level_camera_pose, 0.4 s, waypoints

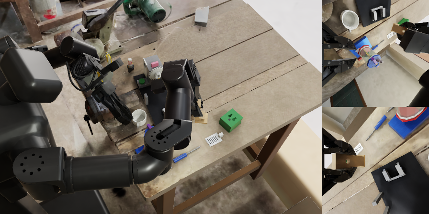R 154 1103 703, 35 94 -4, 10 1 99, 35. L -119 1072 643, 62 55 -56, -23 -55 -80, 26. Camera 1211, 0 84 55, 100 0 0
R538776426535594496510501599035 L470768411562555444477445420026

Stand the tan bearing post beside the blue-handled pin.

R527777419530594481555500584000 L470768411562555444477445420027
